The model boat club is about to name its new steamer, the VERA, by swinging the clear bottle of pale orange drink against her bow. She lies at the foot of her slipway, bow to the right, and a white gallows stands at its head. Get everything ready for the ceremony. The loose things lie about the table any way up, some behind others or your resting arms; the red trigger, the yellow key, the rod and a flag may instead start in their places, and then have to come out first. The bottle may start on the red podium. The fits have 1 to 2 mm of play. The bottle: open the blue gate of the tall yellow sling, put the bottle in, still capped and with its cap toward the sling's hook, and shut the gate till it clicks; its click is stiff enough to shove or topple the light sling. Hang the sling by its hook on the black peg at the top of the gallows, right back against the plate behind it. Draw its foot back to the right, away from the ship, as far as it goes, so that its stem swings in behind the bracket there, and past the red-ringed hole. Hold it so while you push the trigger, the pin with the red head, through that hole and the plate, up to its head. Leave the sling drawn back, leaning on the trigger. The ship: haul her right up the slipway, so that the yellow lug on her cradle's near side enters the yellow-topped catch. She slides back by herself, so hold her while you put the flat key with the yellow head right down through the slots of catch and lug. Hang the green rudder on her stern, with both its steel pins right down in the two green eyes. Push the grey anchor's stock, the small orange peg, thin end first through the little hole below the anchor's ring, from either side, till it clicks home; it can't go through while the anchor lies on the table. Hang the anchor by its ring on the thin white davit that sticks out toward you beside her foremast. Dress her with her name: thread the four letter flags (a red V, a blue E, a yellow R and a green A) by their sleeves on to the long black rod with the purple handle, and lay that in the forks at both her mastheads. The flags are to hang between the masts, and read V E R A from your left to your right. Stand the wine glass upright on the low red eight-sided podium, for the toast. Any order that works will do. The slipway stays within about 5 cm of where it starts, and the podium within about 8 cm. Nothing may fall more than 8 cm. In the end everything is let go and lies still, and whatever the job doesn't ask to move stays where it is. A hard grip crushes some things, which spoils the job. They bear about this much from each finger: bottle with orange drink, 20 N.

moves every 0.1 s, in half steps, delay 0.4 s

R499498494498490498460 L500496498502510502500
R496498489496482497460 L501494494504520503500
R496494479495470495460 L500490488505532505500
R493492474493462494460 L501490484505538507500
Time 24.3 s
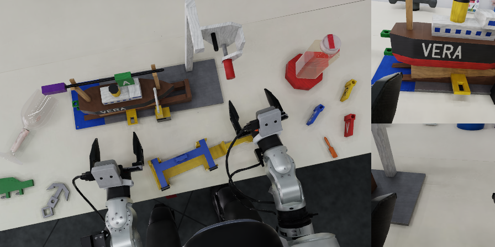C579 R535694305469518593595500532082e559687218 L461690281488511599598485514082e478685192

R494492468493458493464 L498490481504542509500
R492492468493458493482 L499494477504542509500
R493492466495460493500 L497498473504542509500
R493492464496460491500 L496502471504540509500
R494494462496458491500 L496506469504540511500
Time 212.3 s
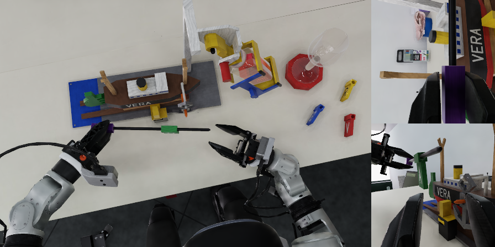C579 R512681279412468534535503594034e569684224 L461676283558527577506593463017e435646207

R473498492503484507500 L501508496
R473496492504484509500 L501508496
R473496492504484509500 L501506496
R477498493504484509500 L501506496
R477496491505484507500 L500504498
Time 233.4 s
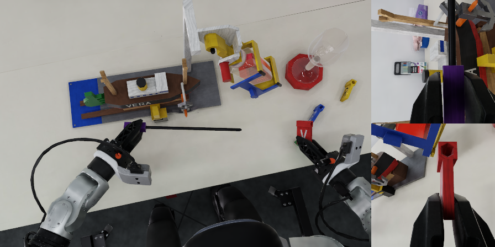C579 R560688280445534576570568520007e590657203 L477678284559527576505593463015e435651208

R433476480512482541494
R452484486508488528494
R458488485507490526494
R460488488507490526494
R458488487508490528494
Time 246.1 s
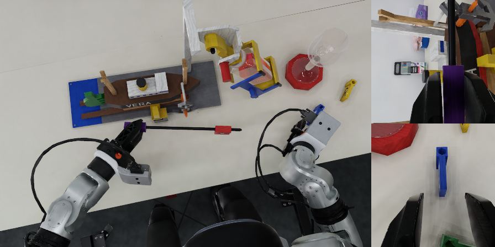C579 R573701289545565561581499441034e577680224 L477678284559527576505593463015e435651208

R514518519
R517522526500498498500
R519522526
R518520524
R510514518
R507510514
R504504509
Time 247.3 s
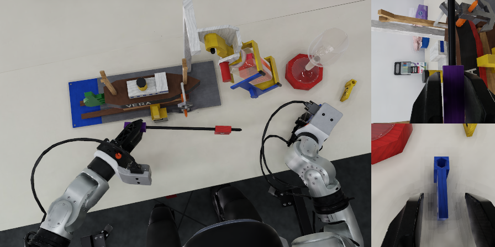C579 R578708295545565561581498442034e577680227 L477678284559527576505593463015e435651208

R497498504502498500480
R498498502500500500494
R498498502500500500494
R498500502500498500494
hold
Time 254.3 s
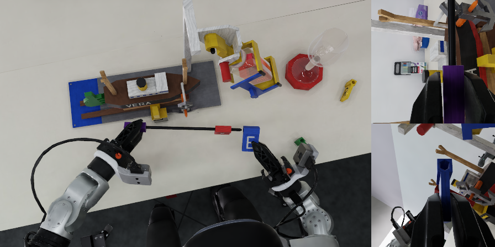C579 R534676275436467570508587549007e568679201 L477678284559527576505593463015e435651208

R485498501
R484498501
R480498500
R482498500
R482498500
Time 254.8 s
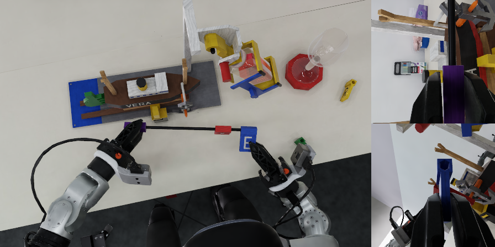C579 R532677275437467570508587548007e567679201 L477678284559527576505593463015e435651208

R482498500
R482498500
R482498500
R480498500
R482500500
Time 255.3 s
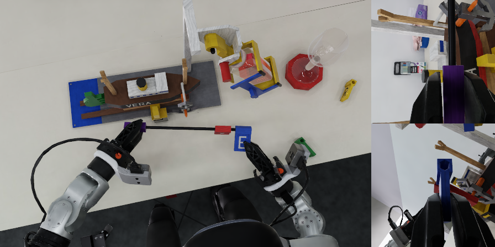C579 R529677275437467570508587549007e566680201 L477678284558527576505593463015e435651208

R482500500
R480500500
R484500501
R482498500
R480498500
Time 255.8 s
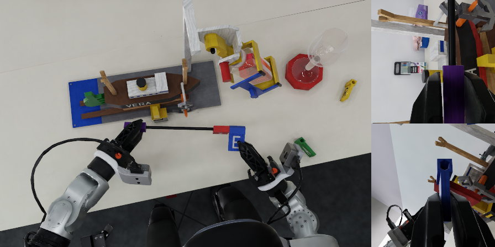C579 R526677276437467570508587549007e564680201 L477678284559527576505593463015e435651208

R482498500
R482498500
R480498500
R482498500
R486498499
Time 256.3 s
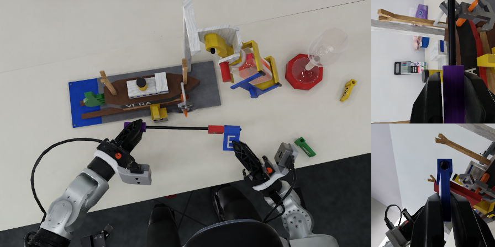C579 R524677276437467570508587549007e562681201 L477678284558527576505593463015e435651208

R492498500
R494498501
R494498501
R494498499
R496498499
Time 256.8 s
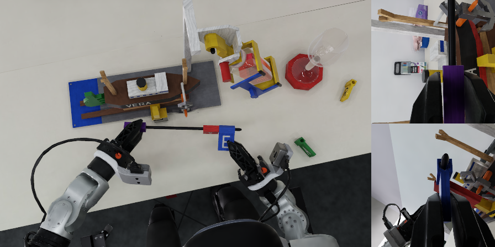C579 R521677276437467570508587549007e560682201 L477678284558527576505593463015e435651208

hold
hold
hold
hold
R498500500500500502514
R498500500500500502514
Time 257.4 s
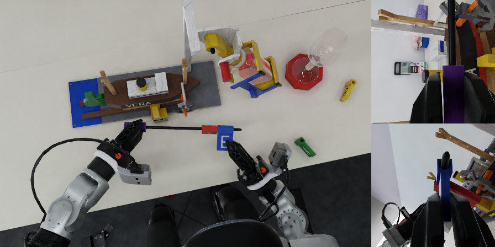C579 R521677276436467570509587549007e560682201 L477678284559527576505593463015e435651208

R500500500500500502510
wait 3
R507504493
R515506485
R525510477
R530514472
R535516481498506491516
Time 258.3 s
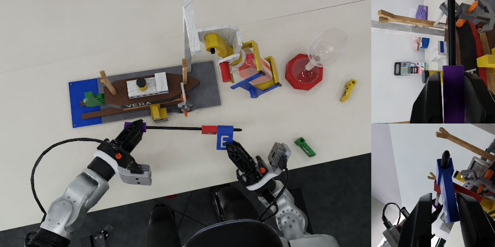C579 R520677276436467569508587549019e560681201 L477678284559527576505593463015e435651208

R537516491495510485516
R541514508491516474508
R543514521488520469500
R545514528485522464500
R547516528483522464500
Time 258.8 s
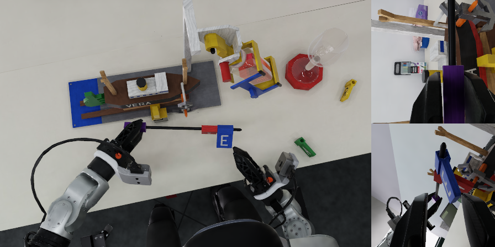C579 R525680271436469571510587548030e562678197 L477678284559527576505593463015e435651208

R550518527483522464500
R552520527483522464500
R554520527483522464500
R556520526483522464500
R559520529483524466500
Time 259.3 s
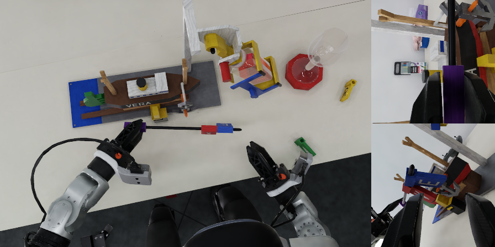C579 R534684275443492581537586535034e566676195 L477678284559527576505593463015e435651208

R561520529481524465500
R563520529481524465500
R566520528481522463500
R570522529481522463500
R572522529481524463500
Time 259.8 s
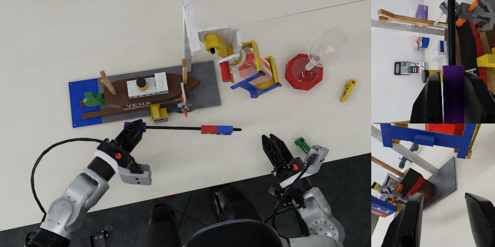C579 R545689281458517589563577515034e570675196 L477678284559527576505593463015e435651208

R576524528481524465500
R580526529479526465500
R584526528477526465500
R588524528477524465500
R592524529477524465500
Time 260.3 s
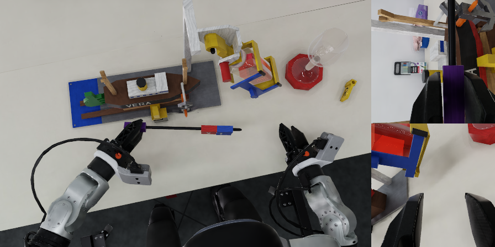C579 R558694288479539590581558493034e575676203 L477678284559527576505593463015e435651208

R594524530477524465500
R568516518485518474500
R566512516486516477500
R568510518486516477500
R571508523487516475500
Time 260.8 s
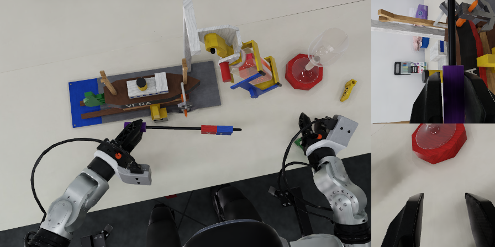C579 R573699294504556583590533473034e580676213 L477678284559527576505593463015e435651208

R564508517488514477500
R556504514491512482500
R549500512493510484500
R543496511495508487500
R539494510497508487500
